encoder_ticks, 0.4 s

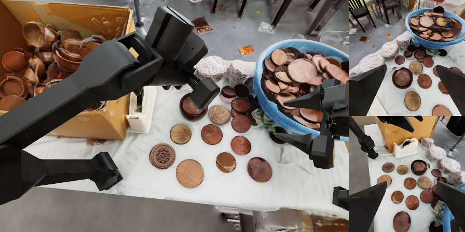R joints 0 71 75 -43 1 0, 135 -66 294, 29 72 -63, 93 -38 0, 86. L joints 1 71 75 -43 0 0, 243 139 297, 52 -57 -63, -74 -68 0, 86. Camera -60 178 657, 44 3 -90, 9 -100 1
2050,2858,2899,1560,2054,2049,86,2065,2850,2898,1554,2053,2051,86

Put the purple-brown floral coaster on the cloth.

2050,2858,2899,1560,2054,2049,86,2055,2871,2882,1556,2025,2147,86
